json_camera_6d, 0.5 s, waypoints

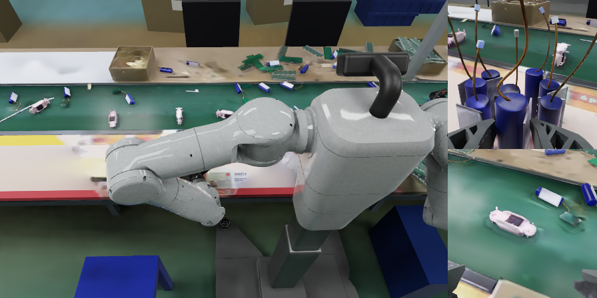R 697 -143 1068, -30 -24 92, 93 -30 22, 79. L -155 44 1019, -43 -51 75, 90 -36 27, 22. Camera 886, 0 -63 -78
{"right": {"position": [0.697, -0.143, 1.068], "rotation": [-0.228, -0.923, -0.311, 0.927, -0.303, 0.219], "gripper": 0.079}, "left": {"position": [-0.155, 0.044, 1.019], "rotation": [-0.129, -0.784, -0.607, 0.896, -0.355, 0.268], "gripper": 0.022}}

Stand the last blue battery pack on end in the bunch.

{"right": {"position": [0.697, -0.143, 1.068], "rotation": [-0.228, -0.923, -0.311, 0.927, -0.303, 0.219], "gripper": 0.079}, "left": {"position": [-0.156, 0.046, 1.026], "rotation": [-0.129, -0.783, -0.608, 0.896, -0.355, 0.267], "gripper": 0.000}}
